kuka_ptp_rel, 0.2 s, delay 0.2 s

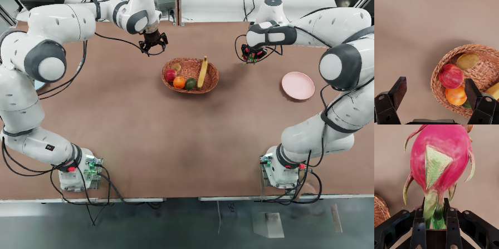R joints 0 8 14 -126 -5 133 36, 529 -400 173, -3 -4 -100, -31 -95 4, 27. L joints -22 27 -17 -94 7 123 -64, 552 125 206, 0 -4 -100, 42 -91 3, 80. Camera -233 -20 1101, 37 -2 -93, -2 -100 1

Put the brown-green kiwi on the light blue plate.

R: PTP_REL {A1 -1.55, A2 0.64, A3 -1.07, A4 -0.51, A5 0.12, A6 1.20, A7 -3.85}
R: GRIP(0.0)
L: PTP_REL {A1 -1.97, A2 3.67, A3 0.35, A4 3.72, A5 1.03, A6 0.19, A7 -2.58}
L: GRIP(80.1)
